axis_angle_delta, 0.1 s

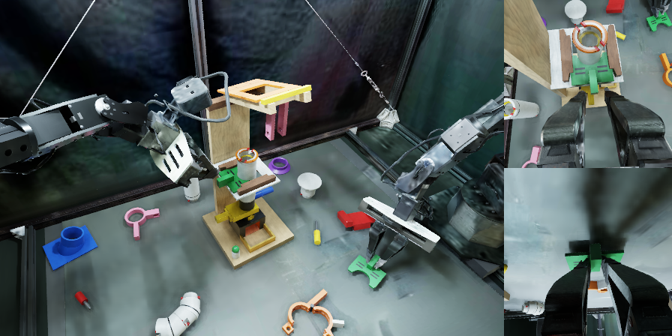R 23 -203 27, -18 46 -87, -94 -33 2, 9. L 215 62 221, 3 -70 -71, -100 -6 2, 19. Camera -225 189 633, 67 -32 -67, -42 -91 1

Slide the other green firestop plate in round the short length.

right position: 2.9 2.8 3.4; rotation: 0.73 0.28 -0.62 3.3; gripper: 0.0
left rotation: 0.86 -0.05 -0.50 0.1; gripper: 1.9
